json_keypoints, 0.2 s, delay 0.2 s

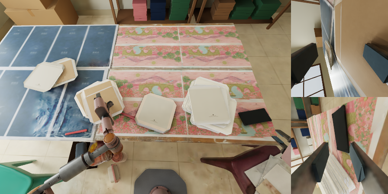R 442 -520 104, 79 -3 -61, -61 1 -79, 32. L 624 381 90, 80 42 -42, -37 -20 -91, 70. Camera 318 93 757, 44 4 -90, 3 -100 -3
{"right": {"points": [347.0, -516.5, 177.8, 457.7, -520.7, 124.9, 425.9, -520.3, 83.8]}, "left": {"points": [527.5, 330.4, 141.1, 607.4, 371.6, 49.8, 640.7, 389.7, 131.0]}}

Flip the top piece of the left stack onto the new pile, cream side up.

{"right": {"points": [347.0, -516.9, 178.0, 457.9, -520.9, 125.4, 425.8, -520.5, 83.8]}, "left": {"points": [495.8, 313.5, 153.6, 574.5, 354.1, 60.9, 608.6, 373.3, 142.1]}}
